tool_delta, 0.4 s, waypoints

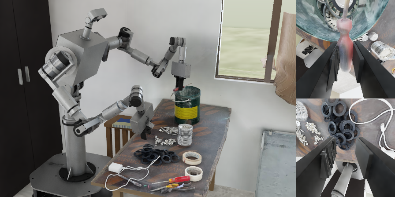R -12 746 1512, 13 92 36, -49 38 -79, 31. L 199 664 2016, -7 99 -12, 53 -7 -84, 19. Camera 928, 0 34 94, 100 0 0

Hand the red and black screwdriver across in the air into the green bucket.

R526611485477506510499 L553467500506523477489
